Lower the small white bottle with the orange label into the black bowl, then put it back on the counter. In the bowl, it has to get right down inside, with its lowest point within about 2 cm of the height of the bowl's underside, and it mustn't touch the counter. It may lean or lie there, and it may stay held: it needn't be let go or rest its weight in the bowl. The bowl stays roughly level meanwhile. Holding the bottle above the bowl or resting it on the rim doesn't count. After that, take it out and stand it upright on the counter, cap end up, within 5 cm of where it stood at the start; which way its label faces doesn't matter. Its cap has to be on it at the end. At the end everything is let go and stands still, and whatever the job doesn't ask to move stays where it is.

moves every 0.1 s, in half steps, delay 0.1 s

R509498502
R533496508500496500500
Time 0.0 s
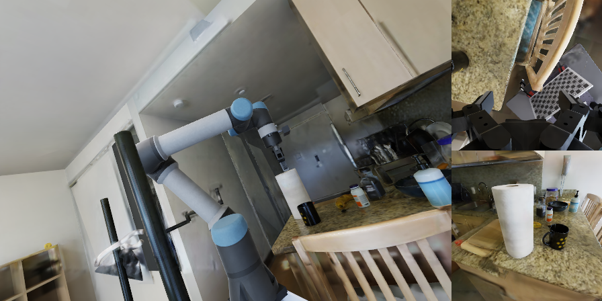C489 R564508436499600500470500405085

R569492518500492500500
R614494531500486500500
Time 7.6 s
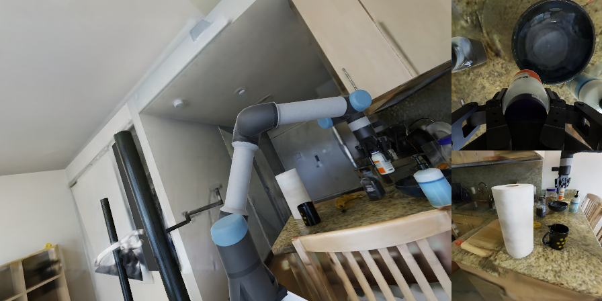C489 R666539447500600500522500402047

hold
hold
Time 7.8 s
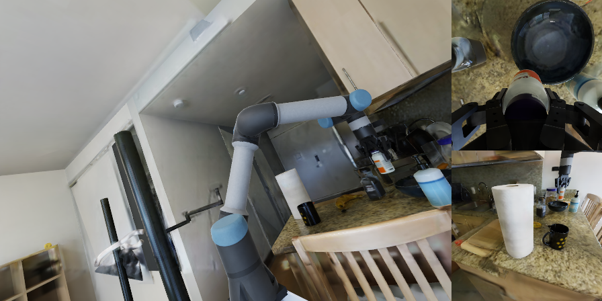C489 R666539446500600500522500402047

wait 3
R528534488
R585610462
R635692432
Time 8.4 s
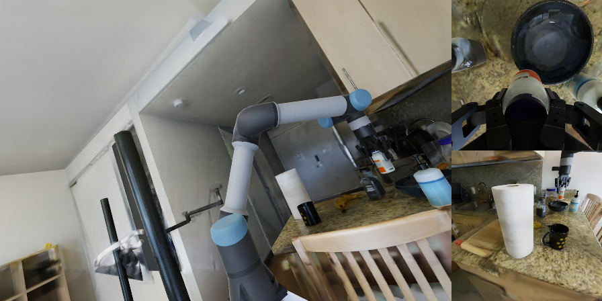C489 R667539446500600500522500402047

R622680438
R613682436
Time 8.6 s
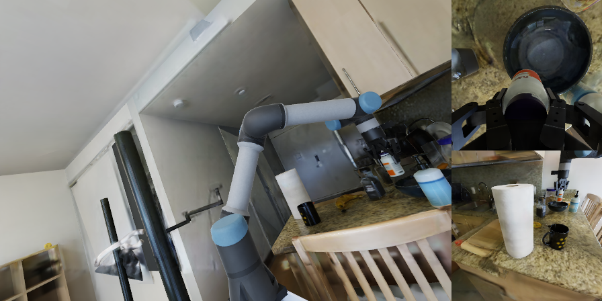C489 R674548443500600500522500402047

R575632455
R546590471
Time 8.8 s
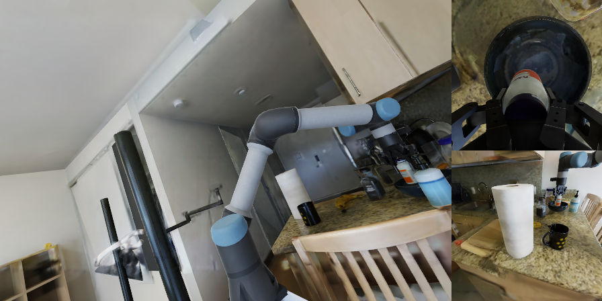C489 R682558439500600500522500402047

R524556483
R512534491
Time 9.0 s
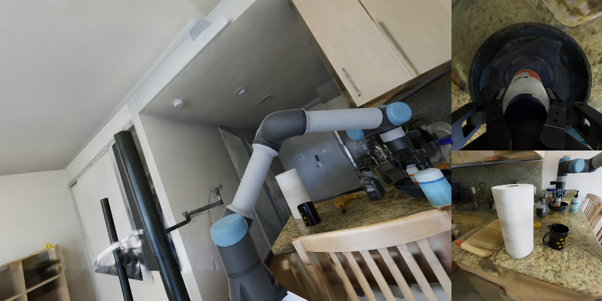C489 R685564437500600500522500402047

R505522495
R501514498
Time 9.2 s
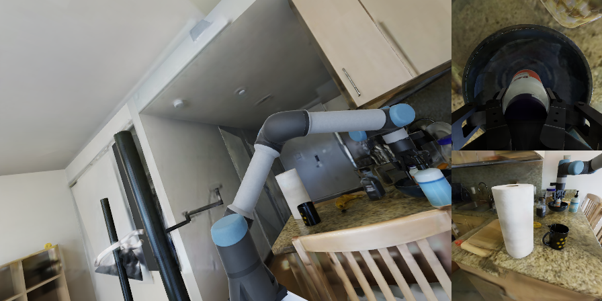C489 R686566436500600500522500402047

R499508498
hold
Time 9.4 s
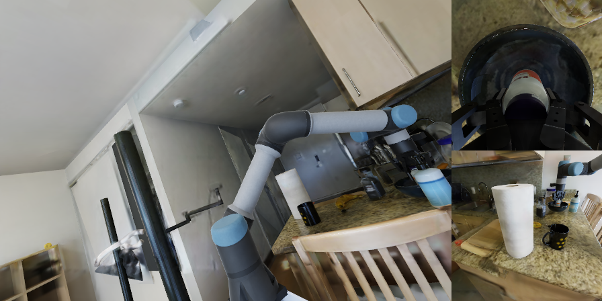C489 R686567436500600500522500402047

hold
R498496501
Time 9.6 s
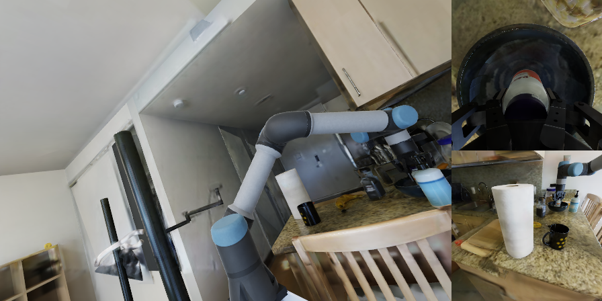C489 R686568436500600500522500402047

R498496501
R498496501
R498496501
R498496501
R498496501
R499496502
R499496502
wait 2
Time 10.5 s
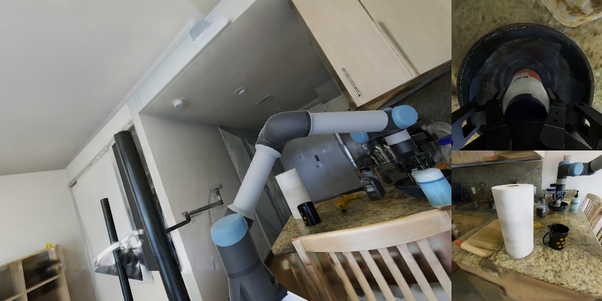C489 R686568436500600500522500402047

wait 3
R479462514
R429380542
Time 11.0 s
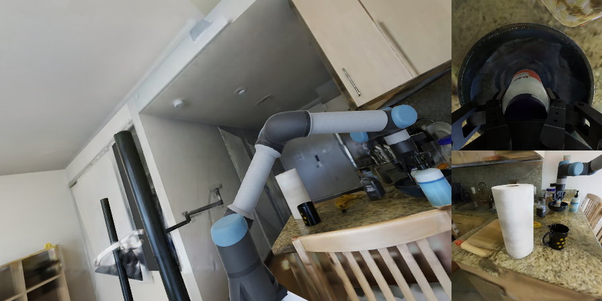C489 R686567436500600500522500402047

R373306566
R382324561
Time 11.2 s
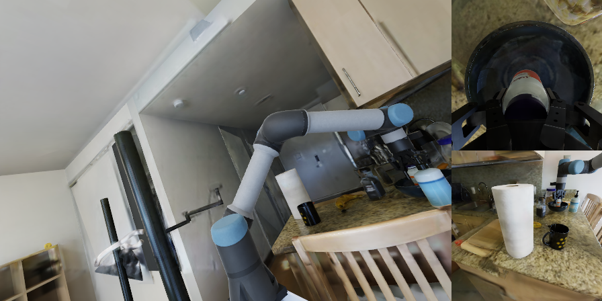C489 R683562438500600500522500402047

R378332556
R413388538
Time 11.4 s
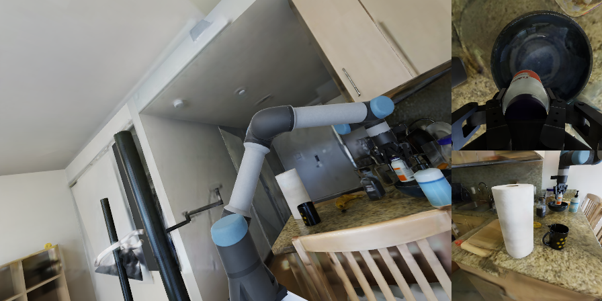C489 R675550442500600500522500402047

R444430524
R468462513
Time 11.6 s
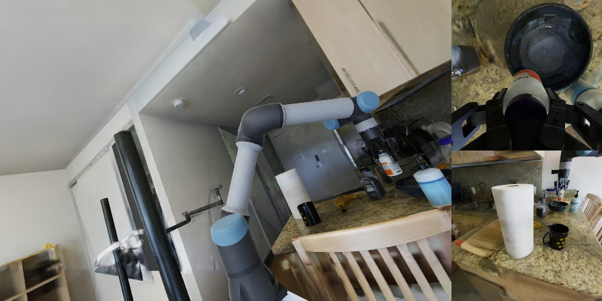C489 R669542445500600500522500402047

R485482506
R492494502
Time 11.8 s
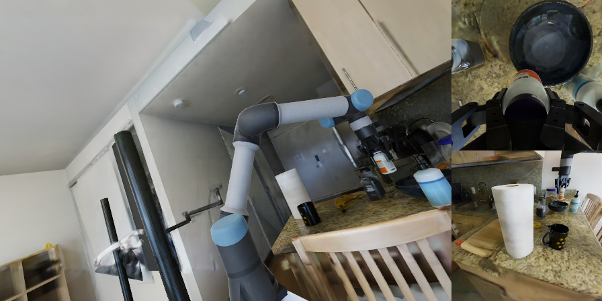C489 R667539446500600500522500402047

hold
hold
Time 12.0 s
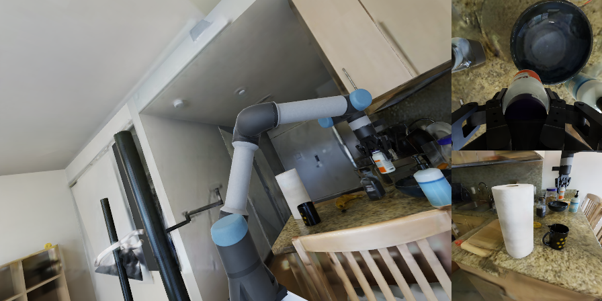C489 R667538446500600500522500402047

hold
hold
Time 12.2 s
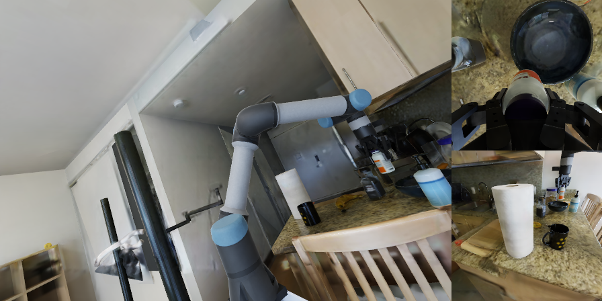C489 R666538446500600500522500402047

hold
R494520522
R471568574
R434630638
R395682691
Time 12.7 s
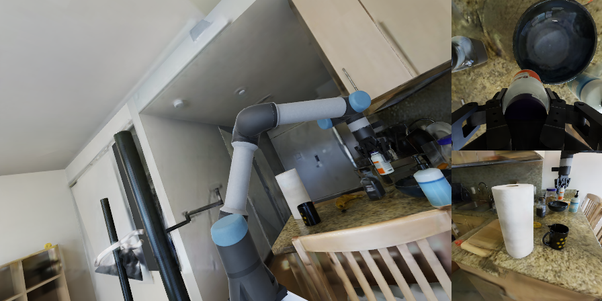C489 R665541449500600500522500402047

R404660663
R385664664
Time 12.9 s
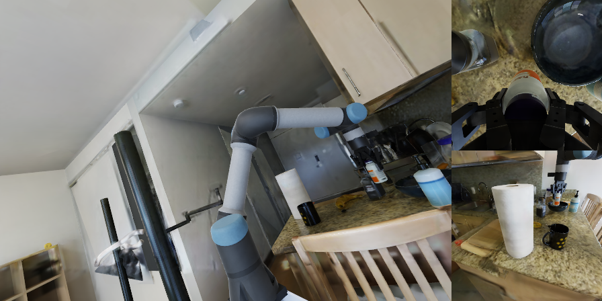C489 R660550460500600500522500402047

R397636632
R422600594
